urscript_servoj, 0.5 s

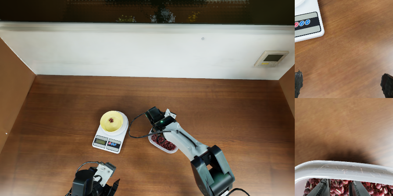R joints 34 117 83 -46 15 56, 378 -49 59, 29 -11 -95, -40 -92 -1, 18. L joints -10 19 26 -59 12 15, 145 188 136, 56 -30 -77, -47 -88 1, 90. Camera 67 19 941, 50 2 -87, 4 -100 0
servoj([0.5867, 2.0490, 1.4516, -0.8013, 0.2638, 0.9784]) # right
rq_move(207) # right
servoj([-0.1664, 0.3283, 0.4570, -1.0277, 0.2156, 0.2690]) # left
rq_move(14) # left

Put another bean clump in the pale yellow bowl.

servoj([0.5863, 2.0756, 1.4545, -0.8079, 0.2548, 0.9704]) # right
rq_move(210) # right
rq_move(13) # left
